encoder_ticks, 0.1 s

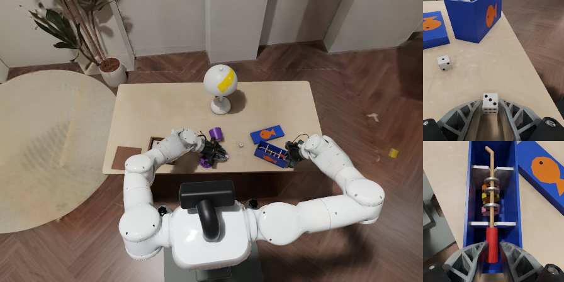R joints 10 -7 -42 -89 40 12 41, 386 -400 70, 28 29 -92, 86 -51 10, 20. L joints 29 -75 7 -50 -44 -7 -49, 434 -103 15, -13 -78 -61, -98 17 -1, 17. Camera -133 0 1251, 47 -3 -88, -6 -100 0
2166,1970,1575,1038,2503,2187,2516,20,2375,1195,2133,1474,1542,1963,1492,17

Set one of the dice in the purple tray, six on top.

2168,1971,1576,1037,2501,2188,2518,19,2373,1197,2132,1469,1542,1966,1493,6
